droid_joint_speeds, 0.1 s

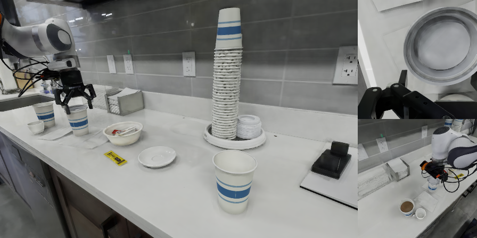R joints -13 13 40 -119 -19 122 132, 506 214 112, -3 -15 -99, 100 -6 -2, 87. Camera 133 -581 337, 75 57 -34, 59 -80 -5

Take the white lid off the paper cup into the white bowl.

[0.06, 0.03, -0.01, 0.05, -0.02, -0.03, 0.05, 0.02]
